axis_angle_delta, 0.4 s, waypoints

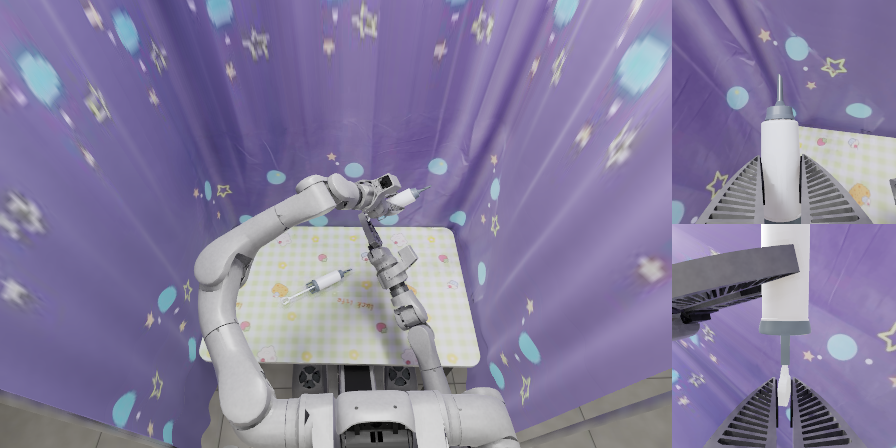R 607 -34 368, 86 38 34, 48 -38 -79, 15. L 616 -137 430, 47 -59 -65, -88 -33 -34, 43. Camera -117 48 1255, 62 1 -78, -2 -100 -3

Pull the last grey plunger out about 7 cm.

right position: -0.3 1.4 -0.9; rotation: 0.61 -0.42 0.67 0.1; gripper: 1.0
left position: 0.0 0.0 0.0; rotation: -0.62 0.22 -0.75 0.2; gripper: 0.0
